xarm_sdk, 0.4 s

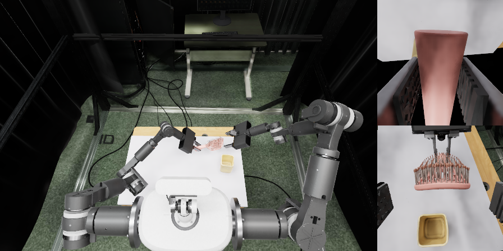R 481 -210 315, 12 70 -71, 99 -17 0, 79. L 513 -50 164, -8 -69 -72, 99 -15 3, 27. Camera -169 -39 1387, 57 4 -82, 3 -100 -3
right.set_servo_cartesian([480.6, -209.7, 314.7, 179.7, -45.1, 80.4])
right.set_gripper_position(840)
left.set_servo_cartesian([512.9, -50.1, 163.6, 178.0, 43.7, 80.1])
left.set_gripper_position(285)

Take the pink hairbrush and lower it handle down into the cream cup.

right.set_servo_cartesian([485.0, -180.6, 282.9, 179.8, -45.3, 80.3])
right.set_gripper_position(850)
left.set_servo_cartesian([513.1, -50.0, 163.6, 178.0, 43.6, 80.1])
left.set_gripper_position(1)
